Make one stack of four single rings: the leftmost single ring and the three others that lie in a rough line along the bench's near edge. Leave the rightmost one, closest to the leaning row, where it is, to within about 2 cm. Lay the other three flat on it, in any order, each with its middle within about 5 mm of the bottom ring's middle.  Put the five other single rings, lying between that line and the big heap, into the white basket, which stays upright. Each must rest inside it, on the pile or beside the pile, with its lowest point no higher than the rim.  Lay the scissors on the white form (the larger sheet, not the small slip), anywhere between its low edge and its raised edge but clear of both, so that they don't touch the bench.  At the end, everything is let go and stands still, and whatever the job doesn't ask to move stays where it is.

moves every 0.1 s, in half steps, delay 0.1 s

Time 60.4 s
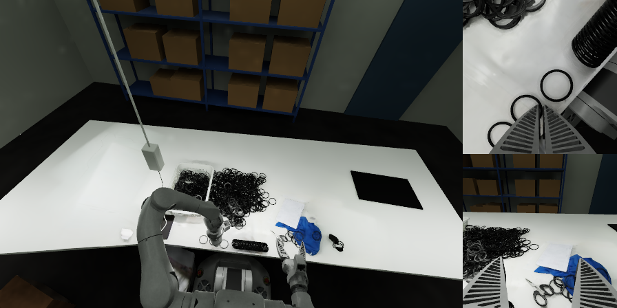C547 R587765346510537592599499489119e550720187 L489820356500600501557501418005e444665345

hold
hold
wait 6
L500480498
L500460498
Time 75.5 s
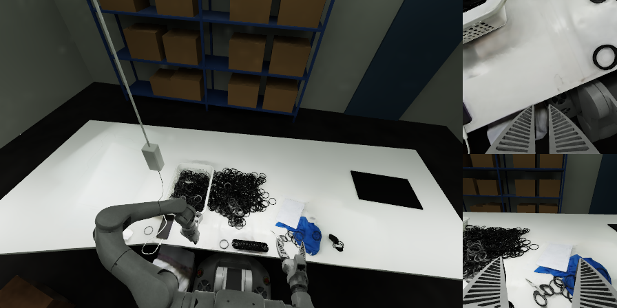C547 R587765346510537592599499489119e550720187 L453802354500600500589500454020e404662321

L448484505500488500500
L450484507500488500500
L436482504500486500500
L424480505502484500500
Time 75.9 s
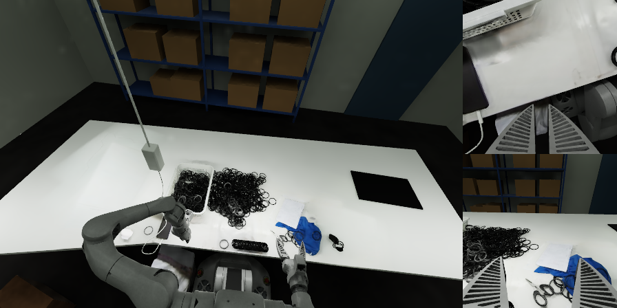C547 R587765346510537592599499489119e550720187 L442799354500600499593500462020e397663313

L448484505502490500500
L448484505500490500500e485492469
L436482504500486500500e485494465
L429472519504484500500
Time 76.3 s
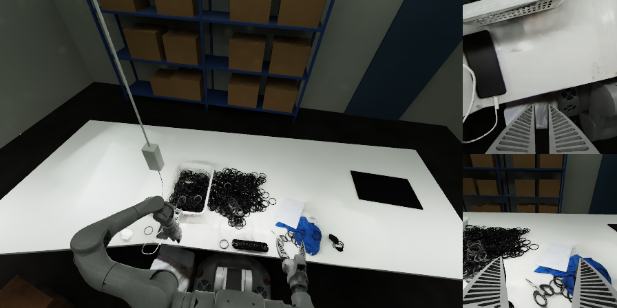C547 R587765346510537592599499489119e550720187 L429797354499600499596500471020e393664305

L455478514504490500500
L454486504500490500500
L436486504500488500500
L426484507500484500500
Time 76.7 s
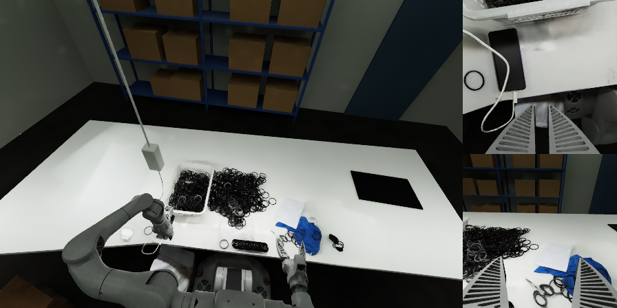C547 R587765346510537592599499489119e550720187 L419795355499600499597500477020e390665299

L455482512502488498500
L451484519504490500500
L439488516502490500500
L430484521502488500500
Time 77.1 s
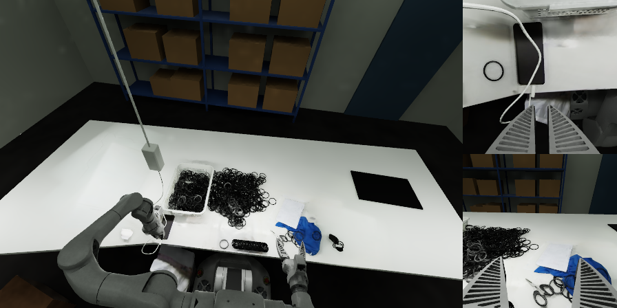C547 R587765346510537592599499489119e550720187 L405793357500600500599500487020e389665296

L453490510500492500500
L453496508500492500500
L439500512500490500500
L429504511500488500500
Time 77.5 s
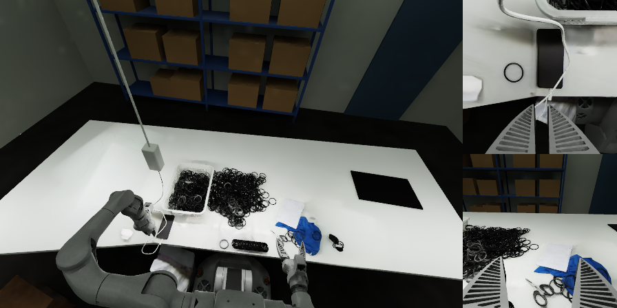C547 R587765346510537592599499489119e550720187 L394792360500600501600500494020e389664296

L452504504498492500500
L457512508498492500500e517476535
L444520521500490500500e525474550
L429516535502488502500
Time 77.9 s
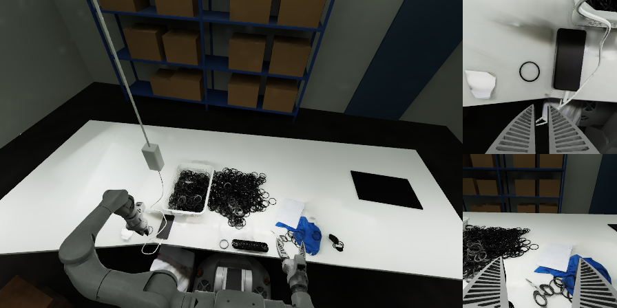C547 R587765346510537592599499489119e550720187 L383795363501600500600499501020e392662301

L453512518500492502500
L472530519
L481548536
L477560536
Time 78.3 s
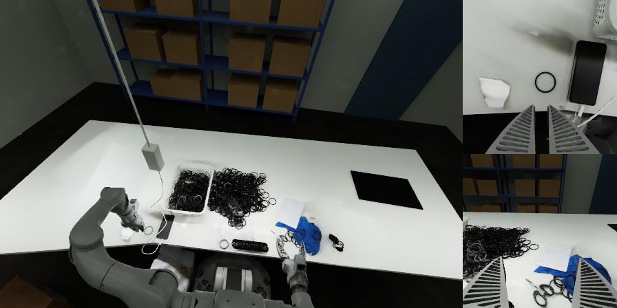C547 R587765346510537592599499489119e550720187 L377799368500600501600500505020e396661310

L486546517
L493542509
L499542512
L499542510
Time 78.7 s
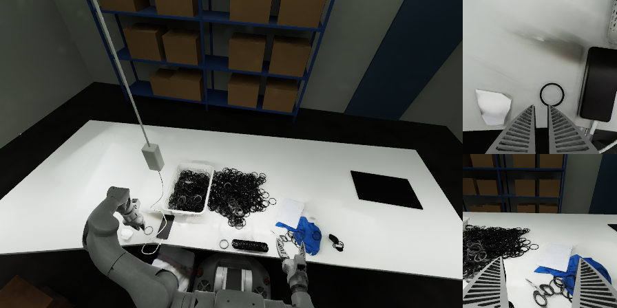C547 R587765346510537592599499489119e550720187 L373809374500600501600500504020e403667321

L499536506
L501528506
L503522506
L503518506
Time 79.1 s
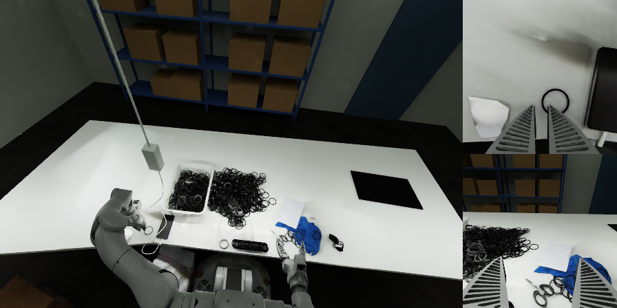C547 R587765346510537592599499489119e550720187 L373814375499600500600501504020e406671326

L503514506
L504510504
L504510504
L504512504
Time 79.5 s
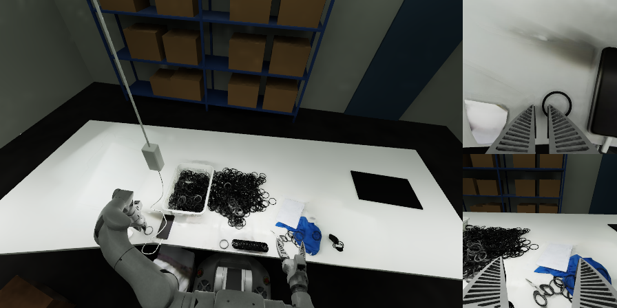C547 R587765346510537592599499489119e550720187 L372817375499600500600501504020e407674327

L504512502
L506508501
L506504503
L504500504
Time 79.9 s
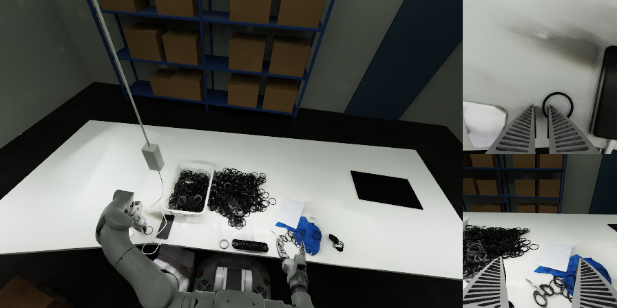C547 R587765346510537592599499489119e550720187 L372819375499600500600501504020e408675328

L504500504
L504500504
L504500504e493504495
L506500503
L497502488
